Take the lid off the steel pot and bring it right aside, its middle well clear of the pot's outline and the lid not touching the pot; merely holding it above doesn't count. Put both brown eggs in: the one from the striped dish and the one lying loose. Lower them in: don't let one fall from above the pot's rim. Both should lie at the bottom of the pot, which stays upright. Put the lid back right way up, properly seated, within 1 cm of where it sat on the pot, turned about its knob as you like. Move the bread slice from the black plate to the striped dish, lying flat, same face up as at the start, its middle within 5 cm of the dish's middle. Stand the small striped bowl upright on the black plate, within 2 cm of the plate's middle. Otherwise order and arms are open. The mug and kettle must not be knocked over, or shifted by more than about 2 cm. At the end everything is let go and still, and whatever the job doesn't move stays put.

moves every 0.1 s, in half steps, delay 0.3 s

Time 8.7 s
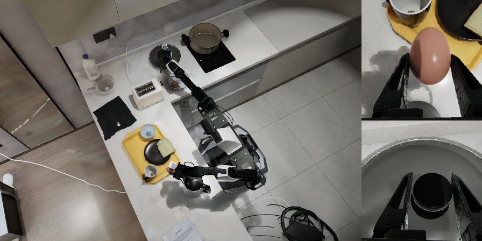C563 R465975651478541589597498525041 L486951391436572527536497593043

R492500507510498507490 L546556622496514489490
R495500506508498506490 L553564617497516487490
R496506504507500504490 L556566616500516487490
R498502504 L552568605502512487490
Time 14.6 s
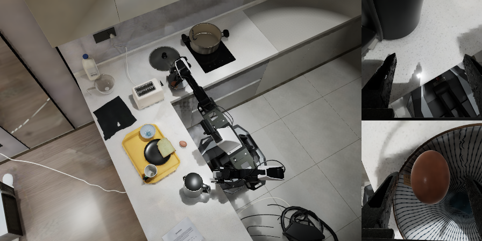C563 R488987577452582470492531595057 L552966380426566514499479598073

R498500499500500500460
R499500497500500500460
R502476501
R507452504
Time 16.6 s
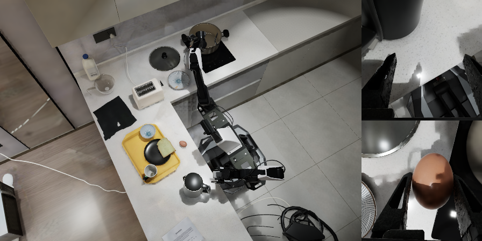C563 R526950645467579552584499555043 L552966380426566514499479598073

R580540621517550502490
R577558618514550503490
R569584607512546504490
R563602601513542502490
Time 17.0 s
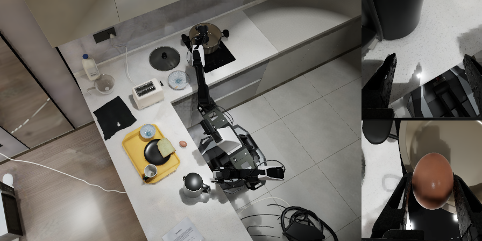C563 R542949669490569572598495519043 L552966380426566514499479598073

R551608575508534502490
R542604555504528504490
R530586533499518506490
R519566521496508504490
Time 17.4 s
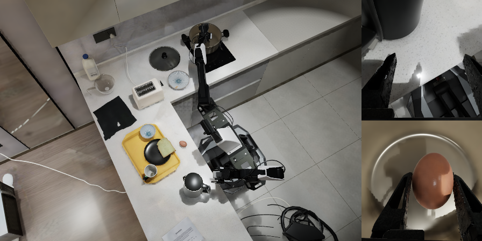C563 R556966688514562578599498484043 L552966380426566514499479598073

R516556513493506505490
R514556507490504506490
R511554505490502506490
R512552504490502506490
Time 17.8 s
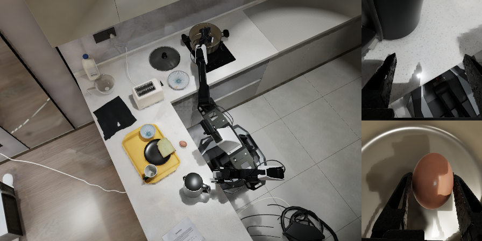C563 R560979692517565574597501477043 L552966380426566514499479598073

R505532503496502504515
R503512504499500502515
R498500504500498500512
R496496503
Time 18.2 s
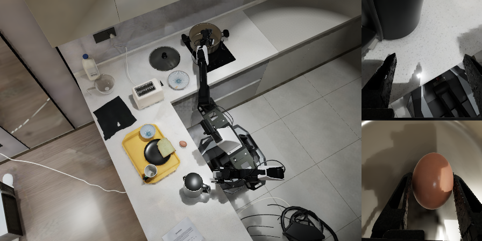C563 R562987692516569570597503475044 L552966380426566514499479598073

hold
hold
hold
hold
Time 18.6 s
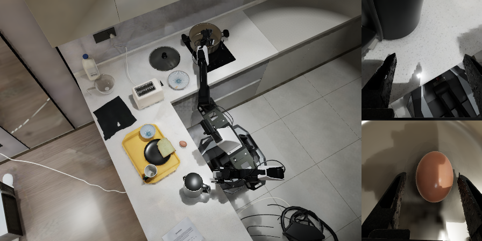C563 R562986693516569571597503475056 L552966380426566514499479598073

hold
R494478499506500496500
R489452499511498492500
R472412488514492489500
R457374483518486487500
R442362451510476485540
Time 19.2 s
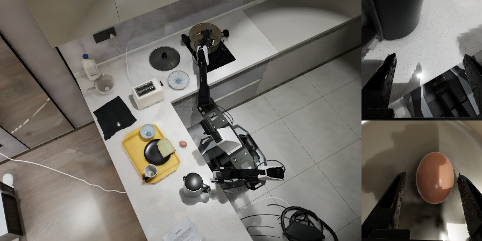C563 R562986692517568571597502475056 L552966380426566514499479598073

R435364425502468487540
R433376403497466487530
R437382394497468485511
R433398385495466484500
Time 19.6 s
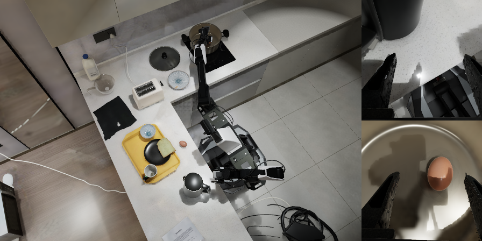C563 R553968684510565576599493492090 L552966380426566514499479598073

R429408383497464485500
R429420379497466485500
R427430374496466482500
R421442373496462482500
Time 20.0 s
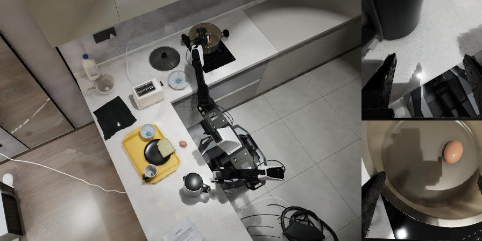C563 R541953663499569572597482518101 L552966380426566514499479598073

R417452373496460482500
R417464371497460480500
R417472371497460480500
R416480370496458482500
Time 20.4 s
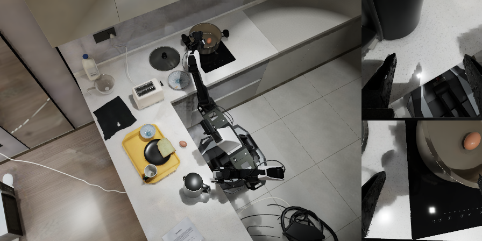C563 R528945640491575566586472544101 L552966380426566514499479598073

R417486371496456482500
R420494370496454482500
R421500368496452482500
R426504366494450481500
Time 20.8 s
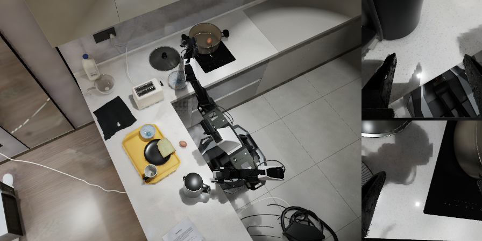C563 R514943616483580557565465568101 L552966380426566514499479598073

R429508365494448481500
R432510365493446483500
R437512363493442483500
R443514364492440485500
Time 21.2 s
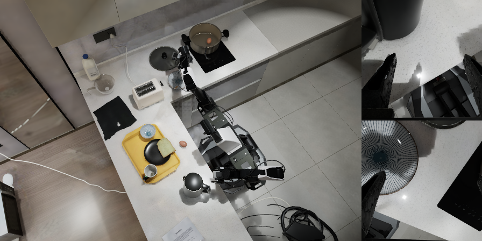C563 R498946589476587543528464589101 L552966380426566514499479598073

R450514365492440485500
R457514368491438487500
R460510370491436487500
R467508376490438488500
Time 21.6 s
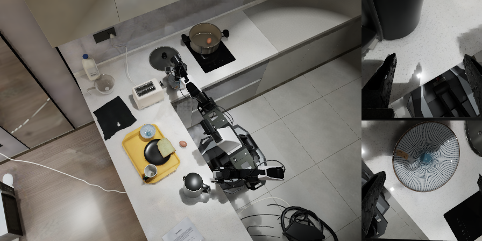C563 R488950566473592528492469595101 L552966380426566514499479598073

R468506378489436490500
R472504383489436490500
R474504384488436492500
R474504384488436494500
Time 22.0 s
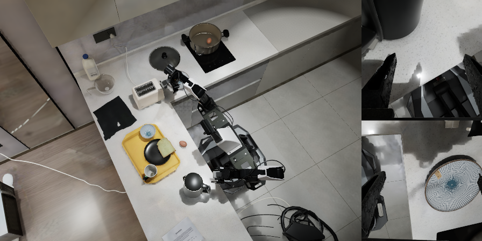C563 R481953542474596508450480584101 L552966380426566514499479598073

R474506384488436494500
R473508381487436495500
R474514379485436495500
R475518373485436495500
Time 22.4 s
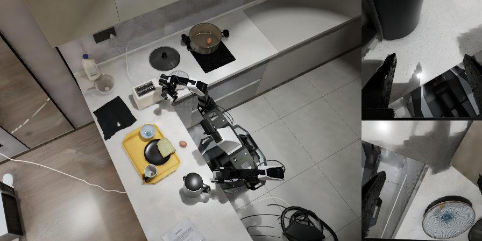C563 R476954519479597490418488556101 L552966380426566514499479598073

R476524367485436495500
R478532361485438495500
R480540362487442495500
R485550362489444499500
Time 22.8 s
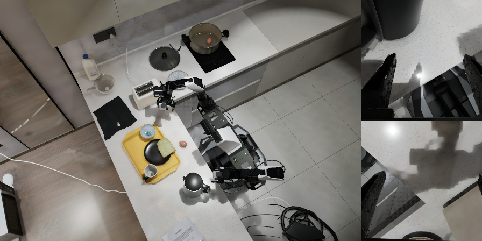C563 R472956495490596473401494516101 L552966380426566514499479598073

R488558364491446500500
R494564378494452499500
R495568394496458500500
R498560425498470499500
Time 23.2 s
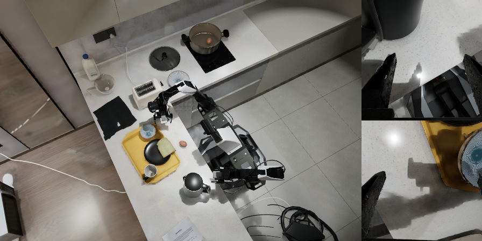C563 R469963469502593463403493477101 L552966380426566514499479598073

R498548447500480500500
R497526474500490500500
R498510490
hold
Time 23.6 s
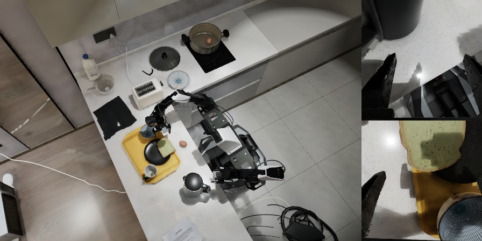C563 R468973453510592462410492456101 L552966380426566514499479598073

hold
hold
R499518493504500497500
R502538487508498493500
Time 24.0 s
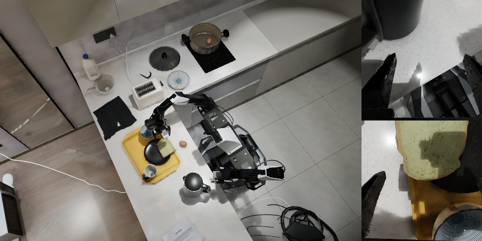C563 R468974452511592462411492455101 L552966380426566514499479598073

R506556483511498488500
R507568481513498484500
R506562483513500484500
R505558487513500488500
R505538491508500493460
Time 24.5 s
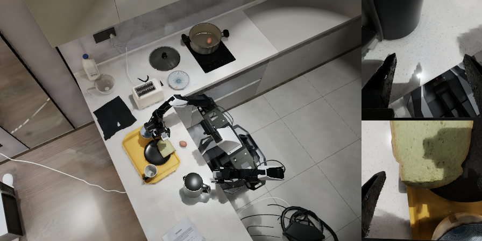C563 R468981449516593467411499453101 L552966380426566514499479598073

R504518496504500496460
R503506499501500498460
R502504501501500498460
R502502501500500500460
